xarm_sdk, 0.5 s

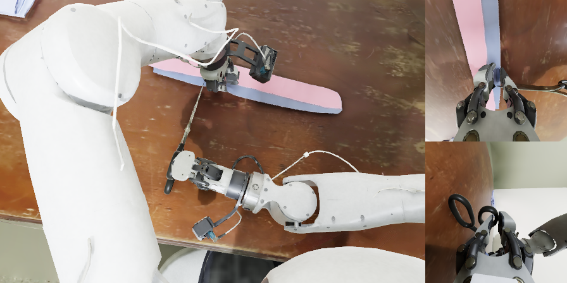R 259 258 90, 18 98 -4, 5 3 100, 10. L 464 182 50, -4 -31 -95, -99 14 0, 8. Camera 115 221 850, 26 -4 -97, 13 -99 7
right.set_servo_cartesian([259.1, 258.3, 89.8, 92.2, -2.7, 169.6])
right.set_gripper_position(69)
left.set_servo_cartesian([463.6, 182.5, 49.7, 180.0, -18.3, -97.8])
left.set_gripper_position(60)

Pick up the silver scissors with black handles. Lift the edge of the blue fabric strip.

right.set_servo_cartesian([256.6, 258.8, 82.8, 92.4, -1.2, 169.6])
right.set_gripper_position(0)
left.set_servo_cartesian([463.6, 182.5, 49.7, 180.0, -18.2, -97.9])
left.set_gripper_position(0)
